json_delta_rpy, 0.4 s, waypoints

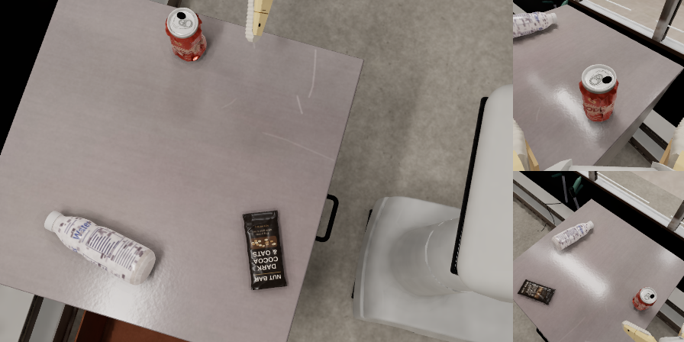R 583 -281 133, 59 57 -58, 70 -72 0, 168. Camera 410 144 1067, 4 -17 -99, -97 -23 0

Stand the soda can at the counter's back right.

{"arm": {"position": {"x": 13.4, "y": 11.5, "z": -16.6}, "rotation": {"roll": 0.0, "pitch": 0.0, "yaw": 0.1}, "grip": 0.95}}
